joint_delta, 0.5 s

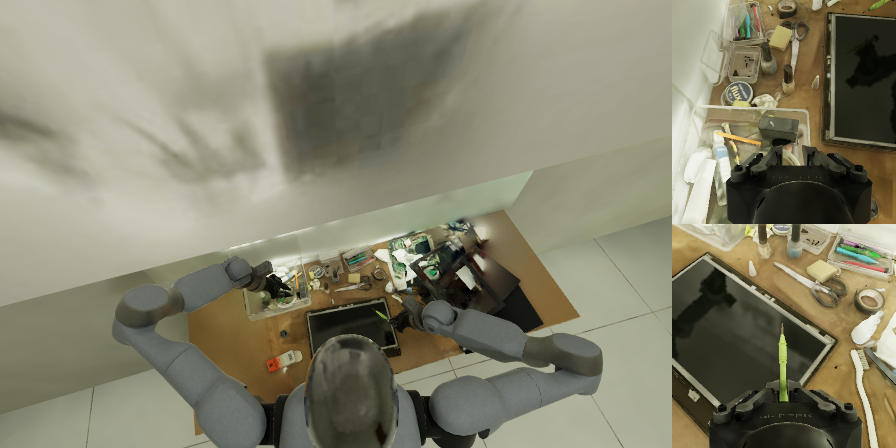R joints -2 20 -71 118 68 -37 5, 374 -179 73, 30 36 -88, 75 -66 -1, 9. L joints -35 -37 111 -89 -64 10 32, 490 200 102, 14 -49 -86, -96 -28 0, 24. Camera -92 13 1389, 57 0 -82, -3 -100 -2

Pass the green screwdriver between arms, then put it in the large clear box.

R598583433463429495381491 L491484466416511571467501
